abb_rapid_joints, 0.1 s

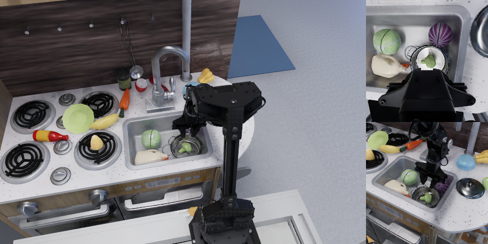R joints -1 16 29 13 44 -12, 302 21 39, 3 13 -99, 4 -99 -13, 20. Camera -181 122 711, 61 -11 -79, -18 -98 0
MoveAbsJ [-0.7,16.3,28.7,12.9,43.5,-11.5], vmax, fine, tool0;
g_MoveTo 20.3;

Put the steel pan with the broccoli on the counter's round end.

MoveAbsJ [3.6,19.1,28.5,14.2,41.2,-8.3], vmax, fine, tool0;
g_MoveTo 18.7;
